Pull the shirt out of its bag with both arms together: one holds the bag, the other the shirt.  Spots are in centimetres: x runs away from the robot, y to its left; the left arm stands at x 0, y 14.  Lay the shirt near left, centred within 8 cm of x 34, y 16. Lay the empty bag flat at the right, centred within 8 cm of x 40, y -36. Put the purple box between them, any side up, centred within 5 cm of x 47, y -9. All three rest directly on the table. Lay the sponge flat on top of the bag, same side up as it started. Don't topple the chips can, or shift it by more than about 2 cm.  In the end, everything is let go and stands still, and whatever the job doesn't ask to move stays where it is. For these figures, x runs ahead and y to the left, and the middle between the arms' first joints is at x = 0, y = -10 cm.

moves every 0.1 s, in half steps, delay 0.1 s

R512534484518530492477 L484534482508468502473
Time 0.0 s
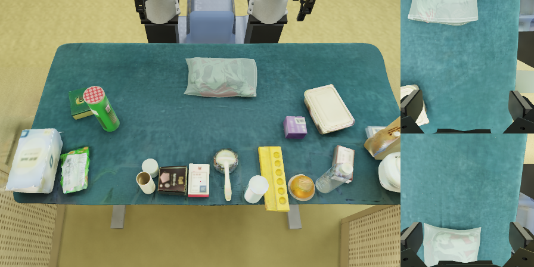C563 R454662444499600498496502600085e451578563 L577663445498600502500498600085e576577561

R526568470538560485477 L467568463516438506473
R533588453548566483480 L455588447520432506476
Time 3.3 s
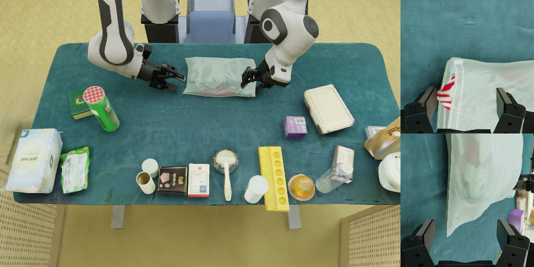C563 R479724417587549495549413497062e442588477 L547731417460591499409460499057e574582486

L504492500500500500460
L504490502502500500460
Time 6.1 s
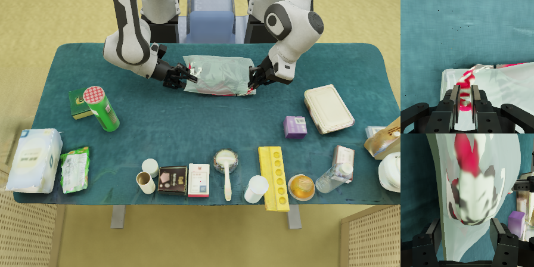C563 R491725418586550493550413496047e447588477 L548727417459591499409459499012e574580489

R504498504500498500460
R504500504500498500460
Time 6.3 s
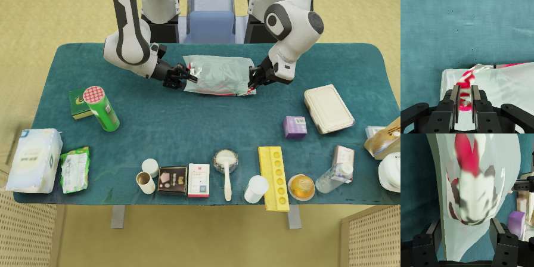C563 R491725418586550493550413496047e447588477 L548727417459591499409459499012e574580489

R502500504
R502500504
R502500504
R502500504
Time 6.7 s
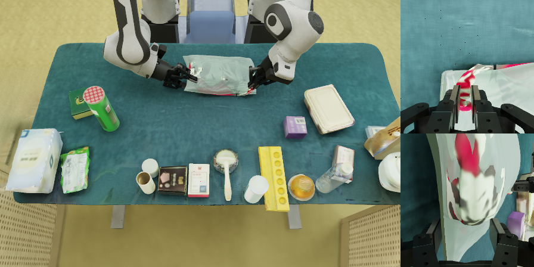C563 R492725418586550493550413496047e447588477 L548727417459591499409459499012e574580489

hold
hold
R486500502 L514500498
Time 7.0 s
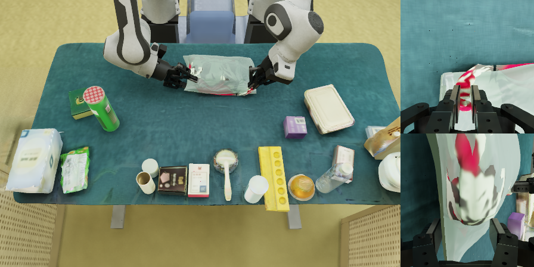C563 R492725419586550493550413496047e447588477 L548727417459591499409459499012e574580489

R472500504 L528500496
R448500503 L554500495
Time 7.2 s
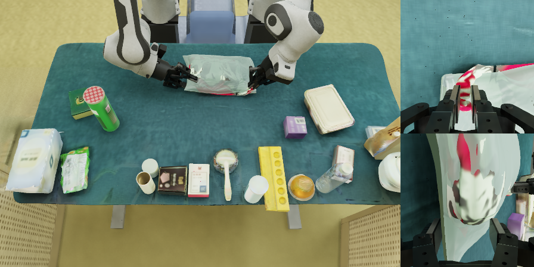C563 R490725419587550494550413496047e446588477 L550727417459591499409459499012e575580489

R430500503 L572500491
R412504505 L588500487
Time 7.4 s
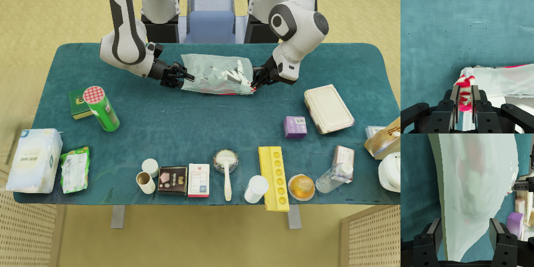C563 R484724420587549494549413496046e444588477 L556727417459591499409459499012e577580489

R414504505 L580498493
R420506499 L576500501
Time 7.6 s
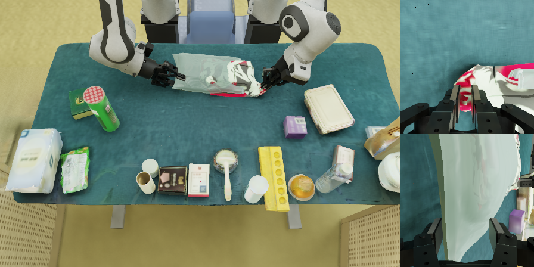C563 R476724420587549494549413496046e441588478 L564726416459591499409459499012e579580489

R422508491 L576500509
R422510485 L576500521
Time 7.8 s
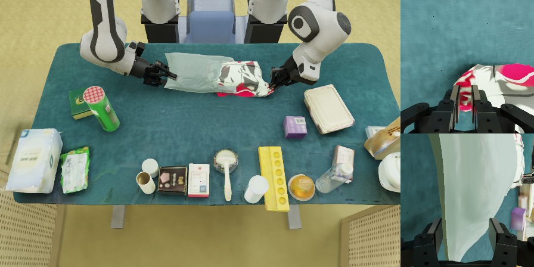C563 R469724420587549494549413496045e438588477 L572727417459591499409459499011e581580490

R422510481 L576500527
R422512479 L573498533
